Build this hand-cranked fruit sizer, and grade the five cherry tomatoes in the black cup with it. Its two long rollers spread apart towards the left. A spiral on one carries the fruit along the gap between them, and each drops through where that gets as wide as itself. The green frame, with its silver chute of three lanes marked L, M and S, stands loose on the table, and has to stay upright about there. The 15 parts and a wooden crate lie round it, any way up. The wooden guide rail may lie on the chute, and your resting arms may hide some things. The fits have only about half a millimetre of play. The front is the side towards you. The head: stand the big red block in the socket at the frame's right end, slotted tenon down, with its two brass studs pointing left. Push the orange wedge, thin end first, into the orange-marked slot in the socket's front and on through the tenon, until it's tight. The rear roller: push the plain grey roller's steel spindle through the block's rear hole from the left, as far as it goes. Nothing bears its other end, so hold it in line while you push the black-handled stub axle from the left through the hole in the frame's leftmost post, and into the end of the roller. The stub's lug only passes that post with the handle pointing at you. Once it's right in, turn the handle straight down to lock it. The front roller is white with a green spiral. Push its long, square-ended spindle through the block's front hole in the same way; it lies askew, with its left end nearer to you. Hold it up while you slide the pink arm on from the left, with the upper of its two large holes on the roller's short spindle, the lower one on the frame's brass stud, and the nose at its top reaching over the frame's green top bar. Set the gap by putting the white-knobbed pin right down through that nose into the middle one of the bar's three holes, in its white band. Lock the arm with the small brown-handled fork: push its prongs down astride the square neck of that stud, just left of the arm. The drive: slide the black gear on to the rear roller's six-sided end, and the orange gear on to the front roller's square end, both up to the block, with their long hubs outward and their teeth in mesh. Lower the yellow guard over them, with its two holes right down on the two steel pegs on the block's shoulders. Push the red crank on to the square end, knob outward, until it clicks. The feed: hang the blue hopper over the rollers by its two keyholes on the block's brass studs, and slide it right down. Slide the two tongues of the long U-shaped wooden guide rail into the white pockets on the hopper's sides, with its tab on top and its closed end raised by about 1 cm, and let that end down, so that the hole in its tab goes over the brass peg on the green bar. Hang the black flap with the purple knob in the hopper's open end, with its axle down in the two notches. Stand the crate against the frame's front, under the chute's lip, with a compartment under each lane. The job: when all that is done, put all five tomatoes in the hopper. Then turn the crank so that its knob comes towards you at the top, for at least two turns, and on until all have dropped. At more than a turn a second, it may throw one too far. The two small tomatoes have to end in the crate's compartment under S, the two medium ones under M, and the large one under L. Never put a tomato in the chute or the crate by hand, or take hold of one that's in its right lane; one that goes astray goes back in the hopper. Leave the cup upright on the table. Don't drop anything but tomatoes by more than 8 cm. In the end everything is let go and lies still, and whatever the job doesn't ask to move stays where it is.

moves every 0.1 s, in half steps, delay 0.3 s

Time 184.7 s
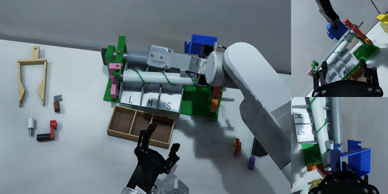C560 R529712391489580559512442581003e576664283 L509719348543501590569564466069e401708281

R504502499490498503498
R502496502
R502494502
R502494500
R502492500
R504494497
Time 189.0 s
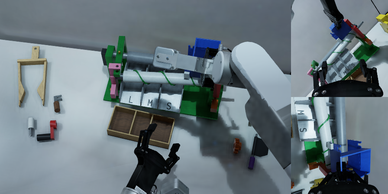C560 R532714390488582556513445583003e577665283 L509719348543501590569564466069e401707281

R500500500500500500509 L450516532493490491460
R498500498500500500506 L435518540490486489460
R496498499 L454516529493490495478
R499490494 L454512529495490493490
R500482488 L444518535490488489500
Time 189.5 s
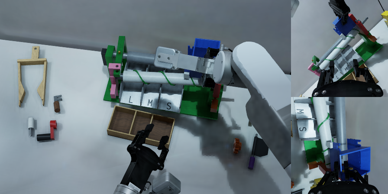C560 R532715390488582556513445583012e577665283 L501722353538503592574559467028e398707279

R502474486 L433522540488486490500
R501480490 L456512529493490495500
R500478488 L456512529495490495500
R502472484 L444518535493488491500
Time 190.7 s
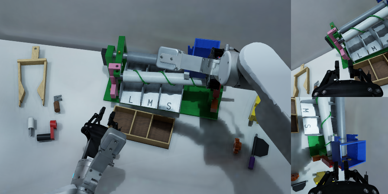C560 R533707385488582556513446583011e582661280 L473731370520514597589539476018e389705273

L431518541490486489500
L453512527493490493500
L453510527495490495500
L446518532493488491500
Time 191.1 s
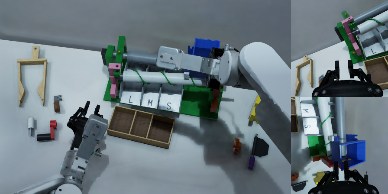C560 R533707385488582556513446583011e582661280 L464735376513519597593533481018e388704272

L433520540490486489500
L453510527495490493500
L452508527495490495500
L444516535491488491500
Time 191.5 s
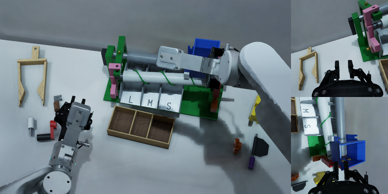C560 R533707385488582556513446583011e582661280 L454738381507524597595526486018e386703271

L432516543490484489500e501506496
L454506529495490493500e503508495
L455514525495490493500
L446520530491488491500
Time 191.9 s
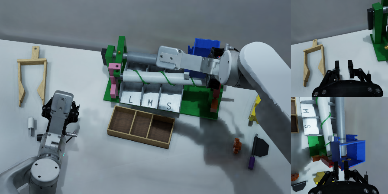C560 R533707385488582556513446583011e582661280 L442742389501530595598519493018e386703271

L433518540490486489500
L456506529495490493500
L456506529495490493500
L448514534493488491500
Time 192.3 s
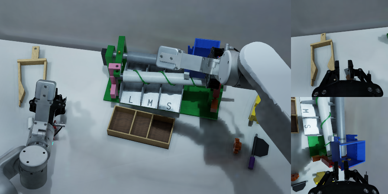C560 R533707385488582556513446583011e582661280 L434745393497535593599514498018e387704271

L431514541490486489500
L455508527493490493500
L456506531495490495500
L455514535495490491500
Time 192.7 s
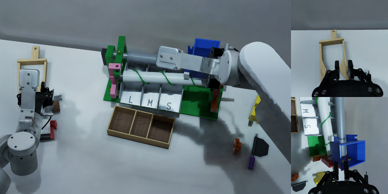C560 R533707385488582556513446583011e582661280 L424749399492541591600508505018e388704273

L447512536495488491500
L460508528495490495500
L476506526497494496500
L483506525
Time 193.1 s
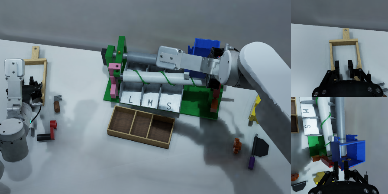C560 R533707385488582556513446583011e582661280 L415752405488546588599503512018e390703275

L485506522497498496500
L487506518
L488504516
L490504514500498500500
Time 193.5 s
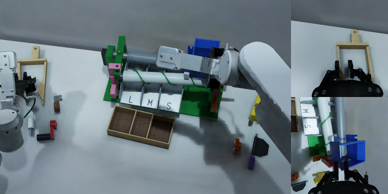C560 R533707385488582556513446583011e582661280 L411754409487548586599501515018e393703279

L492502513
L492502513500498498500
L492502511
L495500509
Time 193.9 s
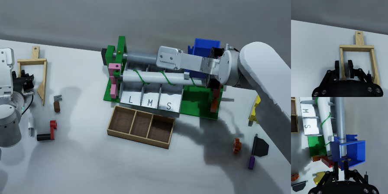C560 R533707385488582556513446583011e582661280 L409756412486550586599500516018e396703281

L499498504
L498496502
L498496502
L498496502
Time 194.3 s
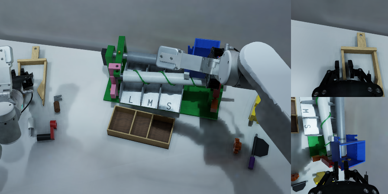C560 R533707385488582556513446583011e582661280 L408757413486550585599500517018e397703282

L498496502
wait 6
L498508510
L497514519
L499514520
L498508516
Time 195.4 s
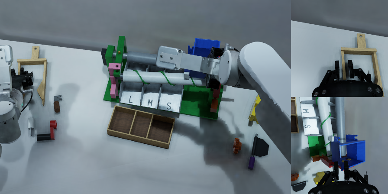C560 R533706385488582556513446583011e582661280 L407757414486550585599500516018e398703283

L498506514
L500506514
L502506514
L500506514
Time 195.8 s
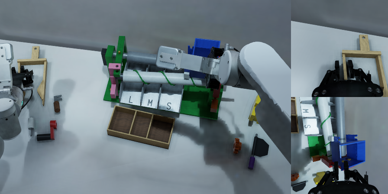C560 R533706385488582556513446583011e582661280 L406759418486550585599500517018e402702286

L500502512
L501500506502498500482
L502498502502498500482
L502500500500500500490
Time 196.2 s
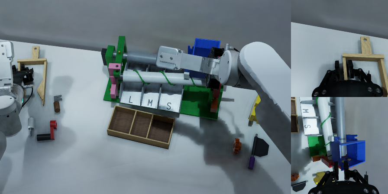C560 R533706385488582556513446583011e582661280 L406760420486550585599500517018e405702288

L504500499500500500495
L504500499500500500495
L502502500500500500495
hold
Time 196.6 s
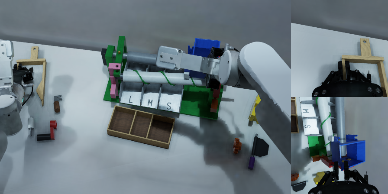C560 R533706385488582556513446583011e582661280 L406760420485549586598500517006e406702288

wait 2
L503478495
L508456489
L524452472
L538462456
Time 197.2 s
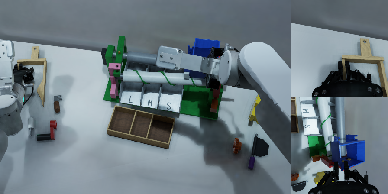C560 R533706385488582556513446583011e582661280 L406760420485550585598500517006e405702288

L535482462
L533486461500496500495
L539488450500490500495
L551490446500492498495
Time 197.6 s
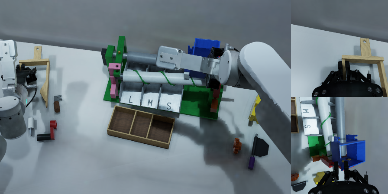C560 R533706385488582556513446583011e582661280 L411752414485549586598500518006e398703283

L549490446500486498495
L546490445502482500495
L555492445502482498495
L552496444500482498495
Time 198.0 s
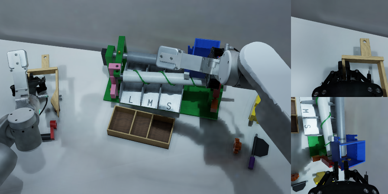C560 R533706385488582556513446583011e582661280 L418750404478550584597500525006e396706279

L555496445500484498495
L553498446500484498495e541538488
L552500444500488500495e540540484
L554504441500492498495
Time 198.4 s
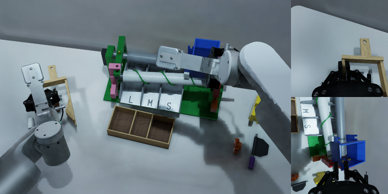C560 R533706385488582556513446583011e582661280 L429749392465549580592500540006e401712277

L549502446500494498495
L530500469
L525506476e521524481
L522510474e526530474
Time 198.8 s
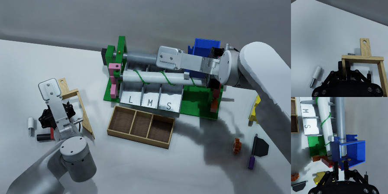C560 R533706385488582556513446583011e582661280 L438749380459549576588500547006e408718274

L526518470
L517512477
L510512488e525524476
L505516493e527522476
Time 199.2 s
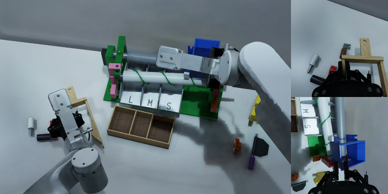C560 R533706385488582556513446583011e582661280 L443750376459550577588500547006e412722270

L501520496
L499518496
L502514498
L502516498e527518478
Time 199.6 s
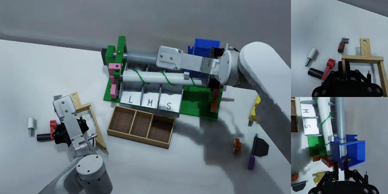C560 R533706385488582556513446583011e582661280 L444753374459550577588500547006e415726266

L502512500e531520475
L499514494
L498504498
hold
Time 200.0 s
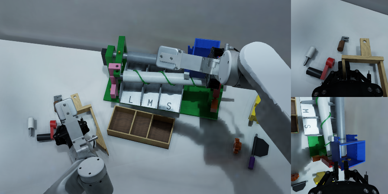C560 R533706385488582556513446583011e582661280 L445755374459549577588500547006e417727264

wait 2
L500506500
L500512500
L502516500e522512487
L502510500e528514482
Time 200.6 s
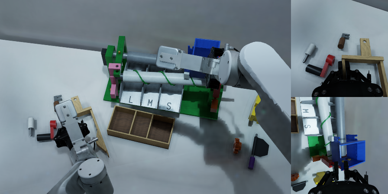C560 R533706385488582556513446583011e582661280 L445756373459550577588500547006e419729262

L501516496
L498514498
L500510500
Le513504494
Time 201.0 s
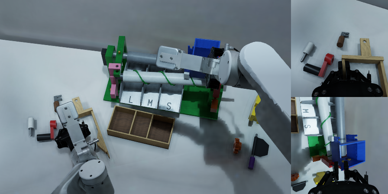C560 R533706385488582556513446583011e582661280 L445758374459549577588500547006e422730260

Le513504494
hold
hold
hold
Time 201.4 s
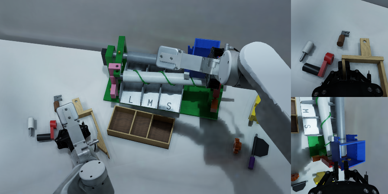C560 R533706385488582556513446583011e582661280 L445760374459550577588500547006e423731259

hold
L498500500500500500514
L498500500500500500509
L509486480500500500507
L520472461e523516462
L526468460496512501505e516516455
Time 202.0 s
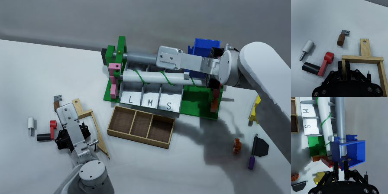C560 R533706385488582556513446583011e582661280 L445760374459550577588500547010e424731258

L521476465492518499505
L506476483492524503500
L503478495492532503500
L496478501490534503500e463496485
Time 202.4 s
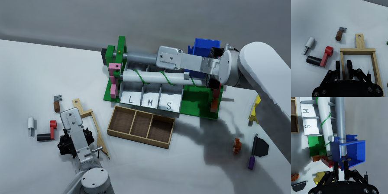C560 R533706385488582556513446583011e582661280 L448755367463551577591502542017e425733253

L494478501491534505500e466494489
L494480501490532503500
L492480503489532506500
L493476505491534505500
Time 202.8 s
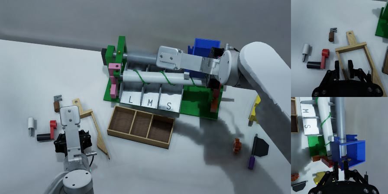C560 R533706385488582556513446583011e582661280 L450751366480556580598506520019e417732251

L495472507491534505500
L491478507491534505500
L492480511491534505500e419438538
L486486514491532505500e413424543
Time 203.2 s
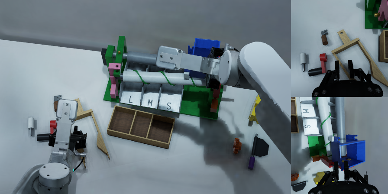C560 R533706385488582556513446583011e582661280 L450748366500564577599511491019e404726253

L484490516491534507500
L484494516491534507500
L480496517491534507500
L480498517489534508500e453414539
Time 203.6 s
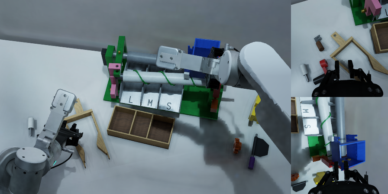C560 R533706385488582556513446583011e582661280 L450746368518570569593510465019e390714260

L481496519489532508500e466416541
L481494521491532507500
L485494520491534507500
L483496519491534505500
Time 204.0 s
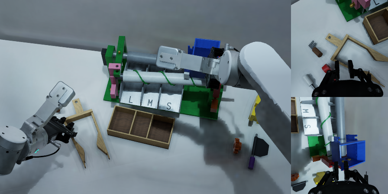C560 R533706385488582556513446583011e582661280 L447747370532576556581510442019e381699268

L485494520491534505500
L483496519491532505500
L489494520491532505500
L491500520491532505500
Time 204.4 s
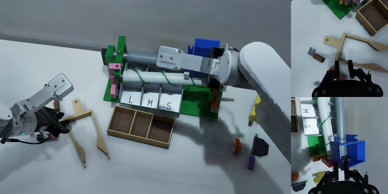C560 R533706385488582556513446583011e582661280 L445747372541581542565507424019e380689275

L495502519491530505500
L498508516494518503500
L504510514498508502500
L507514505
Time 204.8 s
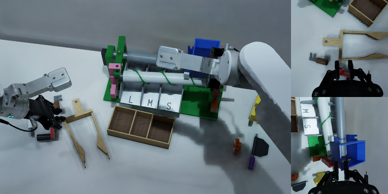C560 R533706385488582556513446583011e582661280 L443747374546585525545503411019e385684283

L509514505500504500500
L507514505
L507516503498504500500
L504512501
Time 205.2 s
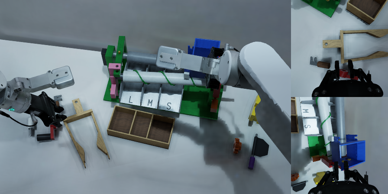C560 R533706385488582556513446583011e582661280 L444749376546586521539501408019e389683287

L502504502
hold
hold
hold
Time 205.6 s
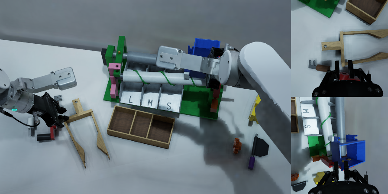C560 R533706385488582556513446583011e582661280 L445752377547586519537500407019e391684289

hold
L507512503
L511522504498500500500
L512526502
L508520501
L506518501
L507516503
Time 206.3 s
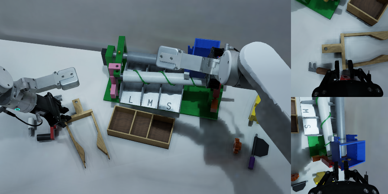C560 R533706385488582556513446583011e582661280 L446754378547586519537500407019e393685290

L507516503
L506516501
L504514499
L502510500498500502481
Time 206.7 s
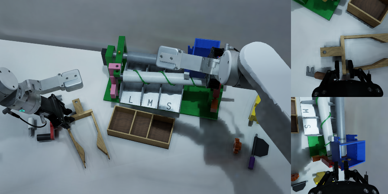C560 R533706385488582556513446583011e582661280 L448756378547586519537500407019e395686291

L498504500500500502481
L500500500500500500490
L498500500500500500493
L500500500500500500493
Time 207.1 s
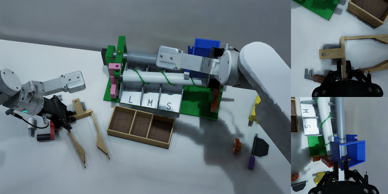C560 R533706385488582556513446583011e582661280 L449759379546587518537500407009e396687291

L502500500500500500493
hold
R515490504500506514500 L502470500500498500493
R531478507500514528500 L500442502500494500493
R544478510498516531500 L503420508502486500493
R538484509498514527500 L505418507502482500493
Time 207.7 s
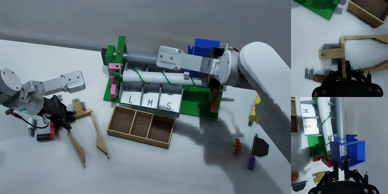C560 R533705385485582556515446583011e583662280 L449758378546587518537500407008e395685291

R529486508499512522500 L507428505504484499493
R527492506499512520500 L505428507504480499493
R527498506499512522500 L505426505502476500493
R527502506497512523500 L507422507504476499493
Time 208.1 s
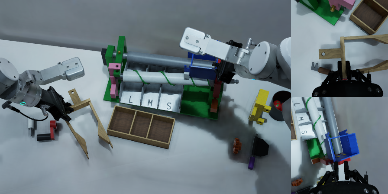C560 R539701387476579557532451581011e587664278 L449745379543587523546500411008e392682290

R525514504497512523500 L509422507504476501493
R521522505500512524500 L511422506502474502493
R521530503497512523500 L513424508502476500493
R521536503498512525500 L526430514504474499493
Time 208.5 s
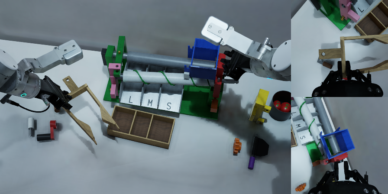C560 R543700388468575559545458578011e589667275 L450731380538587531561502421008e390679289

R521540505498514531500 L522434523505466505493
R520536501497510521500 L517450518503472506493e513418516
R516532502499510518500 L532466526501472506493e534446527
R515528504499512522500 L550478537503470506493
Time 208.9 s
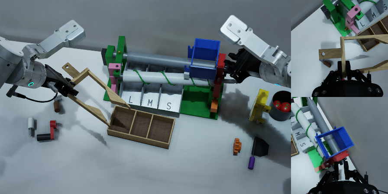C560 R546705389460568561558467574011e591674273 L454718382533586538574501432008e391672291

R518536501497512521500 L556488534502476502493
R518534501497510521500 L558496534502478500493
R518534501499510522500 L558498538502474500493e569472532
R521536503497512523500 L564500535500476500493e575466529
